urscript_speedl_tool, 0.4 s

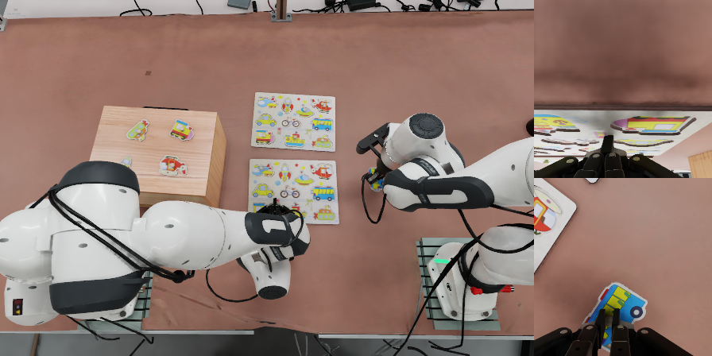R 330 971 321, 0 100 1, 83 -1 56, 12. L 6 1021 254, 2 62 78, -100 1 1, 0. Camera 1041, -2 95 31, 100 2 0

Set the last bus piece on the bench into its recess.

speedl(in_tool([0.024, -0.137, -0.001, 0.00, -0.01, 1.22]), a=5) # right
rq_move(255) # right
speedl(in_tool([0.000, 0.000, 0.000, 0.00, 0.00, 0.00]), a=5) # left
rq_move(255) # left
